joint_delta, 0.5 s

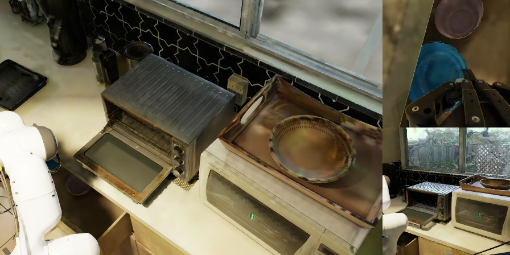R joints 63 42 18 -101 -52 118 4, 225 558 139, 46 -28 -84, -87 -35 -35, 4. Camera -81 -605 1579, 48 45 -75, 68 -73 0

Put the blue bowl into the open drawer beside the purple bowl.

R507556479532473532525496
